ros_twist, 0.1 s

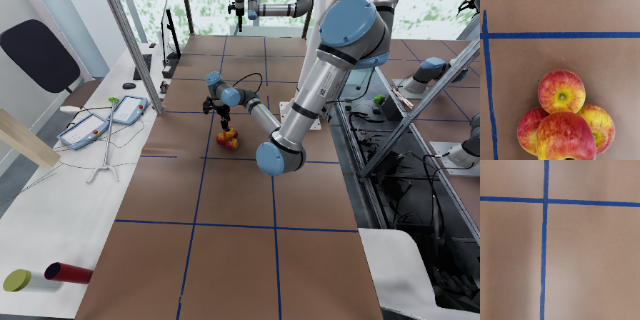R 430 -844 209, -3 -5 -100, 3 -100 5, 88. L 467 262 149, -18 0 -98, -2 -100 0, 87. Camera 370 1104 1006, 2 -57 -82, -100 -3 0

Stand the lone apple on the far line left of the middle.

right_twist: {linear: {x: 0.000, y: 0.000, z: 0.000}, angular: {x: 0.00, y: 0.00, z: 0.00}}
right_gripper: {position: 0.088}
left_twist: {linear: {x: -0.004, y: 0.001, z: -0.002}, angular: {x: 0.00, y: 0.00, z: 0.00}}
left_gripper: {position: 0.087}
